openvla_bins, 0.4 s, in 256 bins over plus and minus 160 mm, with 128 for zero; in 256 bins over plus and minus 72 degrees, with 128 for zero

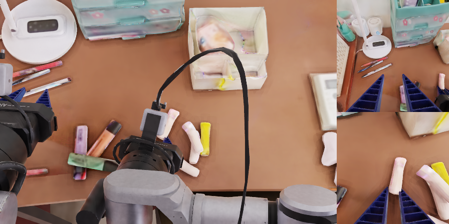R -17 52 899, 16 -41 90, 97 21 -8, 21. L -223 -33 703, 6 -56 83, 100 7 -2, 37. Camera 873, 0 -34 -94

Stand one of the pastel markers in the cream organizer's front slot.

130 117 101 129 127 130 38 128 128 128 128 128 128 88
